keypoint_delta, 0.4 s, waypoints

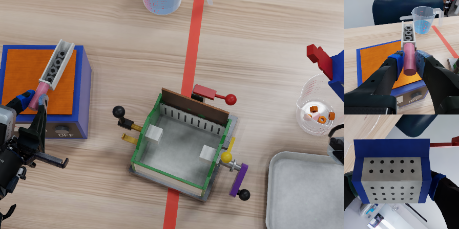R 281 746 317, -22 47 86, -61 -75 25, 68. L -195 741 285, 33 20 92, 94 0 -34, 13. Camera 913, 0 94 33, 100 0 0

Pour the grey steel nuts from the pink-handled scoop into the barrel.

R505492498480486502532510503 L514456502529503479557503478
